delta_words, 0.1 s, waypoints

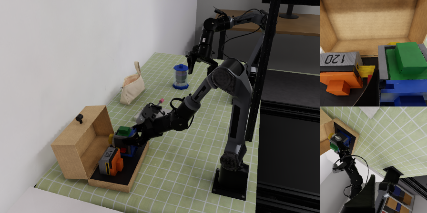R 167 518 1119, -25 73 -64, 88 44 16, 82. L -116 644 857, -89 41 20, 23 2 97, 68. Camera 745, 0 52 86, 100 0 0

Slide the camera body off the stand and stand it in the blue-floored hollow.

R right 0 tipaway 0 open 1 L right 2 down 4 away 1 tipaway 0 close 41
